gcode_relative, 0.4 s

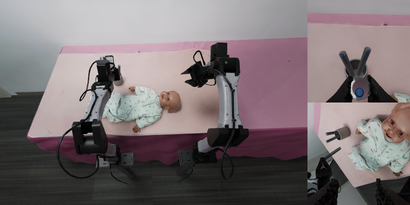R 304 -146 336, 42 57 -71, -61 -40 -68, 42. L 447 239 247, 88 5 -47, 5 -100 -1, 18. Camera -186 21 941, 51 -2 -86, -4 -100 0

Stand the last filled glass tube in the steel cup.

T1 G91 G1 X-0.8 Y-0.2 Z-0.3 A0.0 B-0.2 C-0.3 S41.9
T2 G91 G1 X0.5 Y-0.4 Z0.3 A0.0 B-0.1 C-0.4 S11.5
